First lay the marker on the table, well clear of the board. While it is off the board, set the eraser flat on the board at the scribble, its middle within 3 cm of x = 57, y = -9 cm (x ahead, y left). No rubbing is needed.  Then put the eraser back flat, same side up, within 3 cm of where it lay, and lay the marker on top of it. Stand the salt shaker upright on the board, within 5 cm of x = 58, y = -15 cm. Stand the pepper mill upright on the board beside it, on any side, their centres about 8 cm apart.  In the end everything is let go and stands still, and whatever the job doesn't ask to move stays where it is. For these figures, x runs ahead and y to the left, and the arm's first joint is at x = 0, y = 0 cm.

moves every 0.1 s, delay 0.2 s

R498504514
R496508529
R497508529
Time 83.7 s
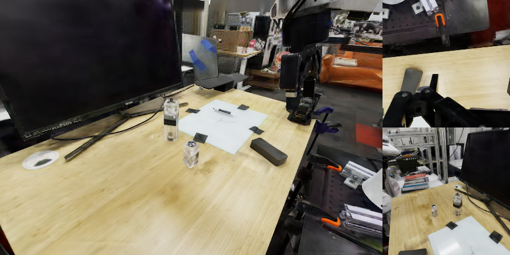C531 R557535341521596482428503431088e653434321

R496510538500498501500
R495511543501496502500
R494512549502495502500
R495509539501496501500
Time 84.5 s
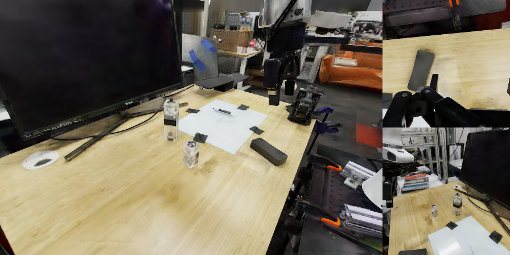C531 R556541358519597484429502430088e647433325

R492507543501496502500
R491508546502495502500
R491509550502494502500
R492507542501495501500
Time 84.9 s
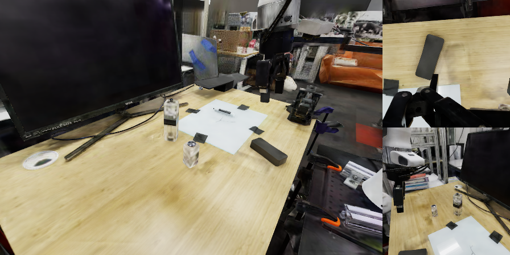C531 R555544370516598486431501428088e643433329

R492508544501495501500
R491509546502495502500
R491510551502495502500
R493508543502496501500
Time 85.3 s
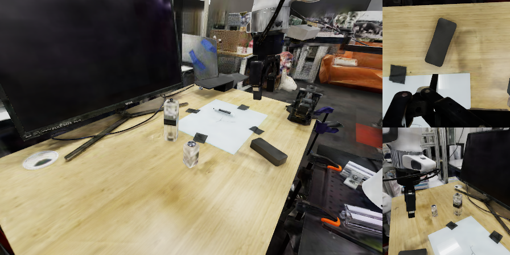C531 R554547382514598488433501426088e638432333

R493509545501495501500
R492509547502495502500
R491510552502495502500
R493508544502495501500
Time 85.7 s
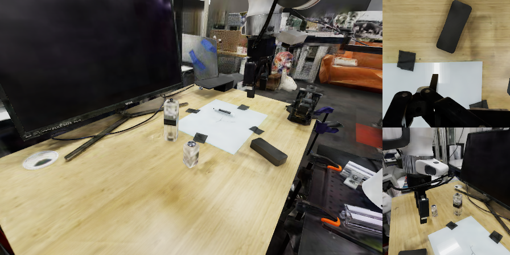C531 R553551393512599490435500424088e634433337

R493509545502495501500
R491510547502495502500
R491510552502495502500
R493508545502495501500
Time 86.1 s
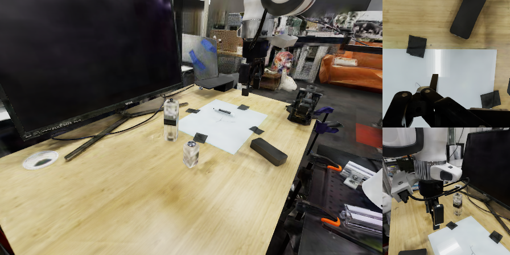C531 R552554405510599492438500422088e629434342

R493509546502495501500
R492510548502495502500
R491511553502494502500
R493509545502495501500
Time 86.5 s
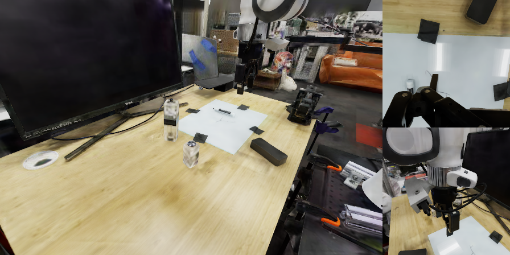C531 R551557416507600494440500420088e624435348

R493510546502495501500
R492511548502495502500
R491512552502495502500
R492510544501496502500
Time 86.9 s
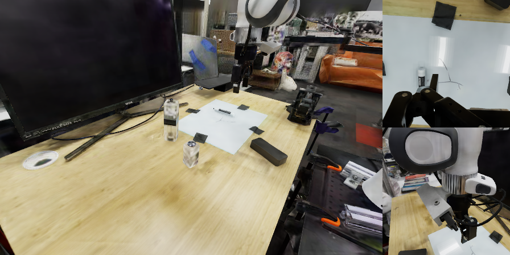C531 R550560428506600496442500418088e619438354

R492512545501496502500
R490514546501495503500
R489515548501495503500
R489517548501496503500
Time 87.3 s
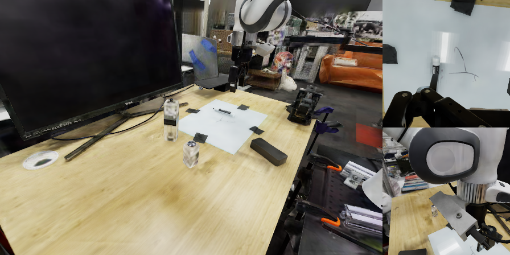C531 R549564439504600498445501416088e615441360

R490518545500496503500
R490517539500497503500
R491512530500497502500
R492511524
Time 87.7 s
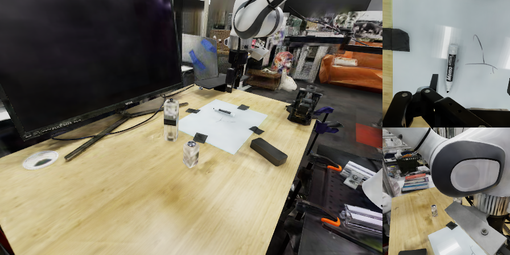C531 R548569451502600500448501415088e611446367

R492509520
R493509518
R494508516
R495507516
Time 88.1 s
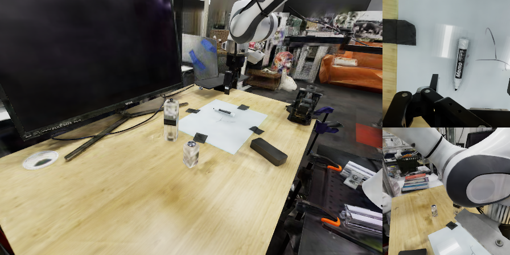C531 R547572456502600500449501414088e608449371

R495507514
R495507512
R496508511
R496506509
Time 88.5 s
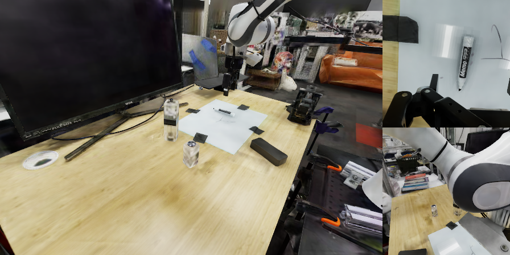C531 R547575458502600500449501414088e607451374

R496503509
R496501508
R496499508
R497498507
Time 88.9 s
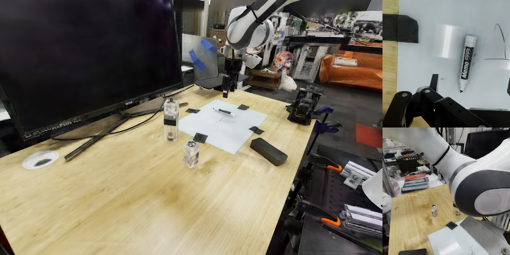C531 R547577459502600500449501414088e606453375

R497498507
R498499506
R498500504
R499500502
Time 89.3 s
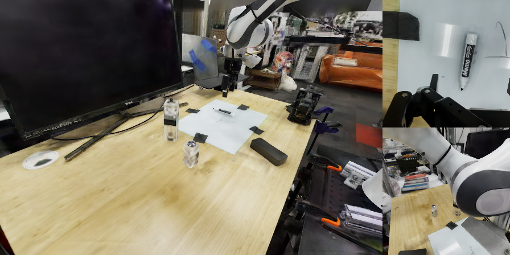C531 R546577460501600500449501414088e606453375

hold
hold
hold
hold
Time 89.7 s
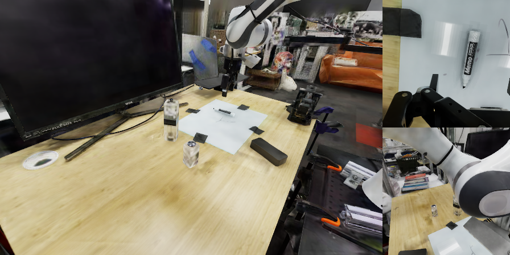C531 R546577461501600500450500414088e606454376

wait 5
R499513496500502500477
R498526494500504500477
R497537493500506501466
R497541494501508501476
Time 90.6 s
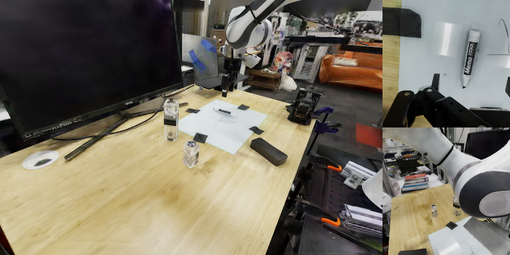C531 R546578461501600500449500414080e605454376

R497535495501508501486
R497529497501507500495
R497522498502506500500
R497518499502505501500
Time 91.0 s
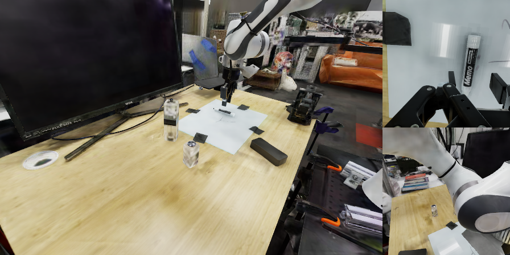C531 R546588460500600498446499416050e603458379

R496514500502505501500
R497512500502504501500
R497511500502504500500
R497511500502503500500
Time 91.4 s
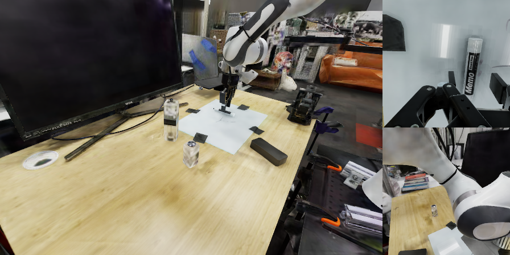C531 R546593459500600498444499417050e601460380

R496511500502503501500
R496511501502503501500
R496511501502503501500
R496508501502503501500
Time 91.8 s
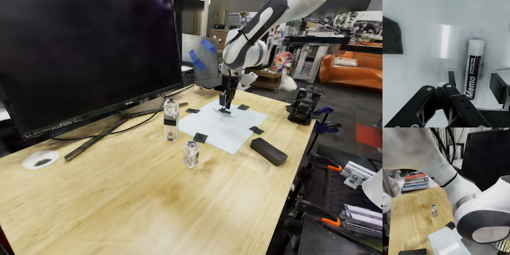C531 R546596459501600498444499417050e601461381

R496506501502503501500
R496503501502503501500
R496502501502503500500
R496502501502503500500
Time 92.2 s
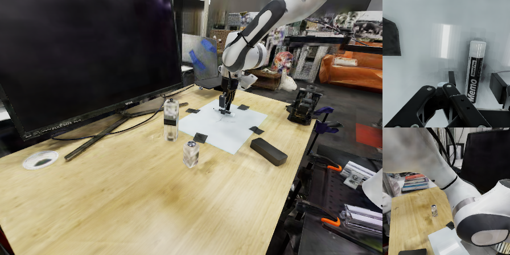C531 R546598459500600498444499417050e600462382

R496502501502503500500
R497502500
R499502500
hold
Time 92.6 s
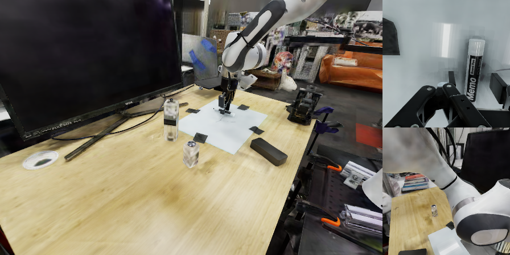C531 R545598459500600499442499418050e600462382

R502501501
R503500501
R503499501
R503499501
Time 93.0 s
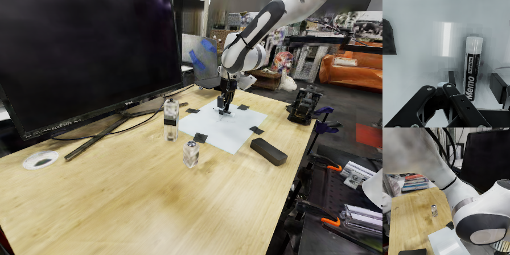C531 R544598459500600500441500419050e599463382

R502499501
R502499500
hold
hold
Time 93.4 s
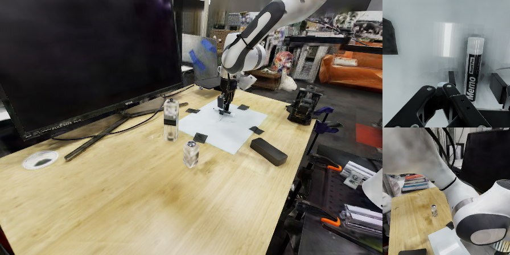C531 R545598459500600500442500419050e599463382

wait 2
R500499499500500500460
R500499499500500500460
R500499499500500500460
R500499499500500500464
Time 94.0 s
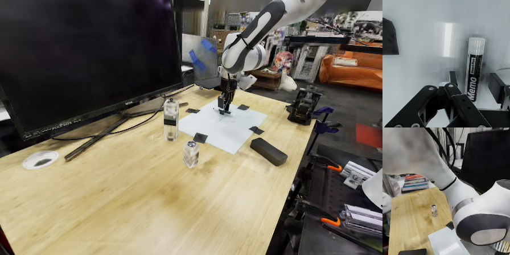C531 R545598459500600500442500419042e599463382

R500499499500500500474
R500499499500500500483
R501499499500500500484
R501499499500500500484
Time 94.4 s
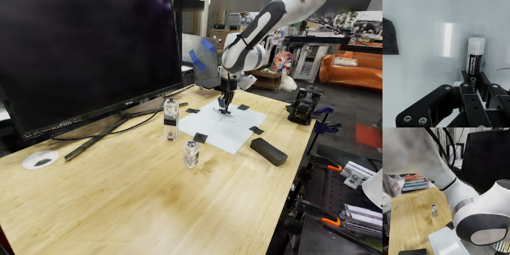C531 R545598459500600500442500419017e600462381

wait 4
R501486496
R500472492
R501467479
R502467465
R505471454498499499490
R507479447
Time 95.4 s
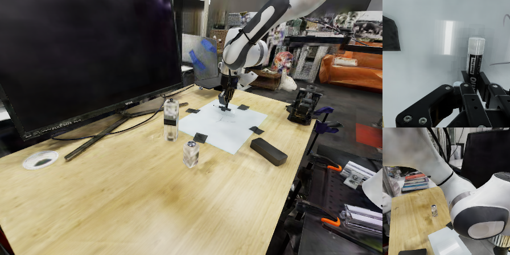C531 R544593457499600502442501419017e601459378

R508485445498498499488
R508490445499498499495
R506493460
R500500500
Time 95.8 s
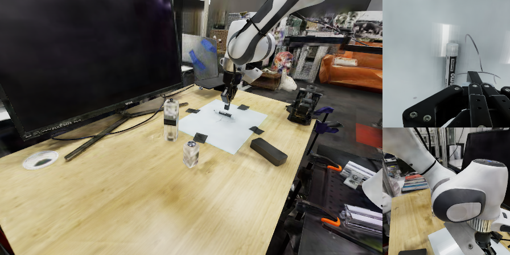C531 R544587443500600500443500418000e604451371

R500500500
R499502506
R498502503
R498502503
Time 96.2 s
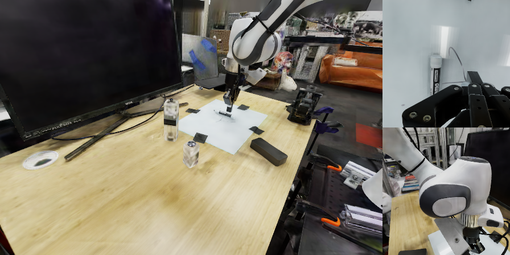C531 R545586437501600500443501418001e606448367

R498502503
R497497513500500500522
R496491522500500500522
R495491531500500500540
R495493534499500500540
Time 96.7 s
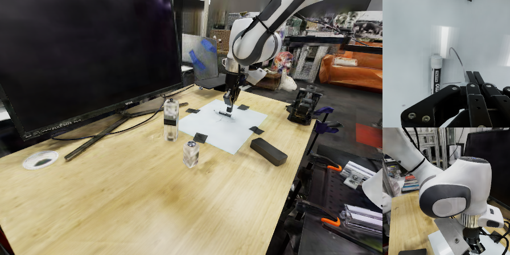C531 R545585438501600500443501418009e606448367

R496498532498499499540
R496503524498498499534
R495506521497497499525
R494507518497497499516
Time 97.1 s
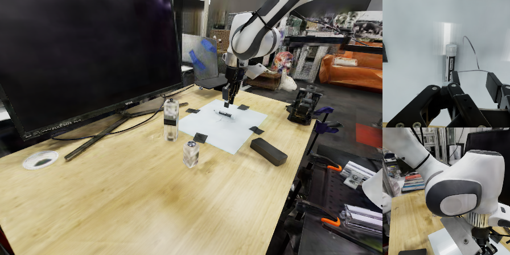C531 R545582445500600502441501419046e607449368

R494506518497497499507
R494505517497497499500
R495505515497497499500
R495505515497497500500
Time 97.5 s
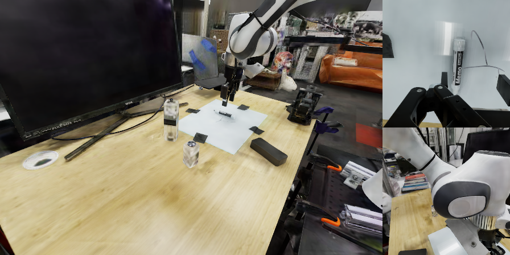C531 R545582448500600502441502419067e606450370

R496506515497497500500
R496506513497497500500
R496505510497497500500
R495505507497497500500
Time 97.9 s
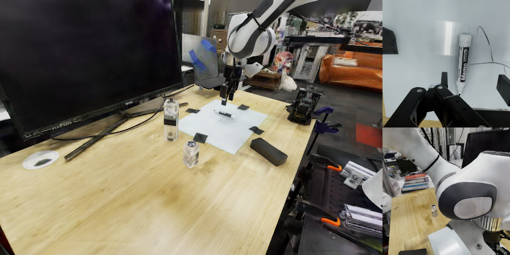C531 R545583451500600502441502419067e605451372

R495504506497498500500
R495504505497498500500
R495504505497498500500
R495504505497498500500
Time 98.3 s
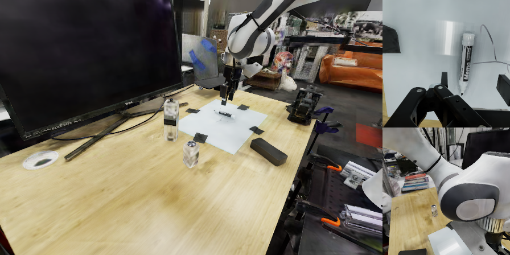C531 R545583453500600502441502419067e605452373

R496503503
R497502501
R497501499
R498499498
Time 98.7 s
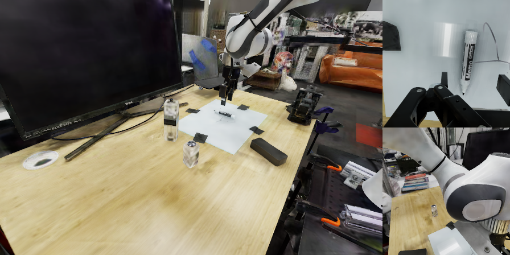C531 R544584454501600500443500418067e604454374

R499498498
R501498498
R502498499
R502499499
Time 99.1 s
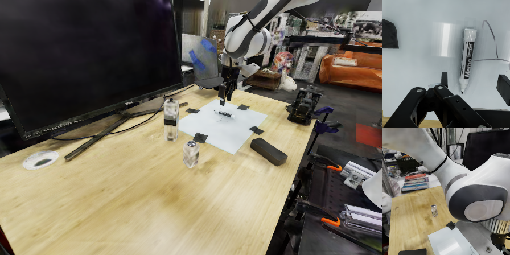C531 R543584454500600499443500418067e603454375

R502499499
R501499498
R501499498
R501499498
R501499498
R501499498
R503508497501501500488
R505517496501502500488
R505524497501502500488
R503527499502503501500
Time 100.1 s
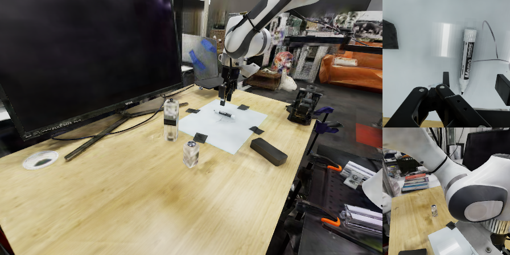C531 R544585454501600499443499418059e603454375

R500525502502503501500
R498523503502503501500
R497520504502503501500
R496518505502502501500
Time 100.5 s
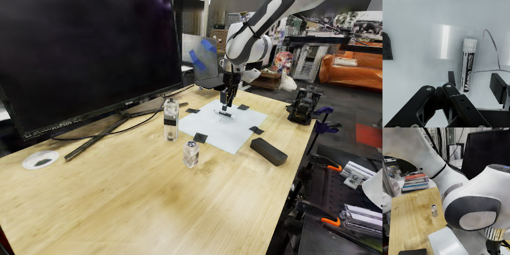C531 R545590452501600498442499418051e603455376

R496515505502502501500
R496514505502502501500
R495514505502502501500
R495514506502502501500
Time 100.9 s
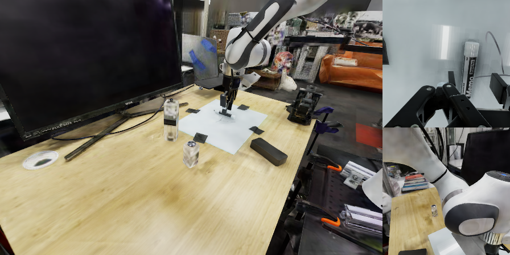C531 R546594452501600498442499418051e602457377

R495513506502502501500
R495513506502502501500
R495510506502502501500
R495508506502502501500
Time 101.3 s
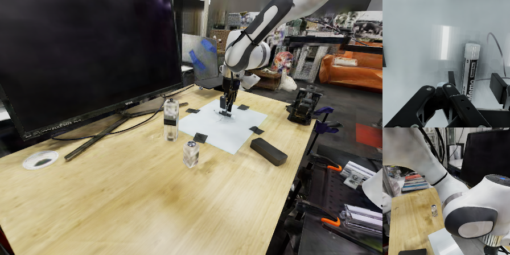C531 R546596451501600498442499418051e601458378

R495507507502502501500
R494506507502502501500
R494506507502502501500
R495506506
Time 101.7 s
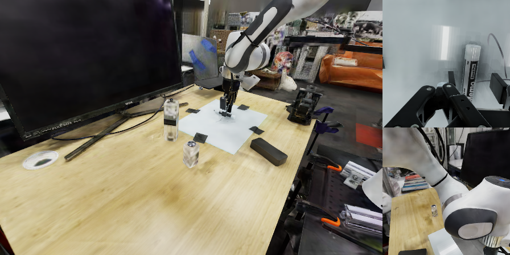C531 R546597451501600498442499418051e601458378

R496505504
R497503503
R498501502
hold
